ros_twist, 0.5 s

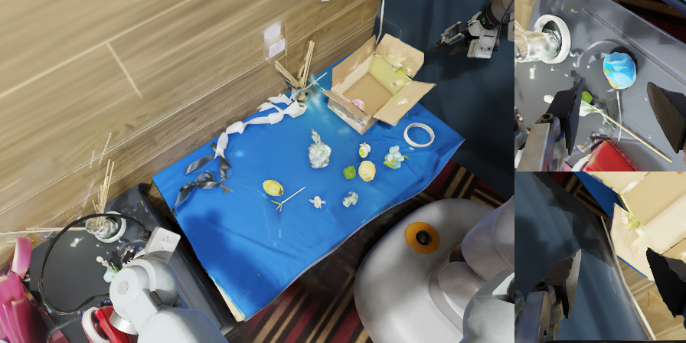R 444 -339 225, 38 -5 -92, 58 79 20, 54. L 503 643 150, 51 13 -85, -73 -45 -51, 51. Camera 192 471 897, 38 -22 -90, -61 -79 -6

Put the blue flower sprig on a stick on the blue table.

right_twist: {linear: {x: 0.000, y: 0.000, z: 0.000}, angular: {x: 0.00, y: 0.00, z: 0.00}}
right_gripper: {position: 0.054}
left_twist: {linear: {x: 0.026, y: 0.110, z: -0.049}, angular: {x: 0.29, y: 0.31, z: -0.20}}
left_gripper: {position: 0.050}
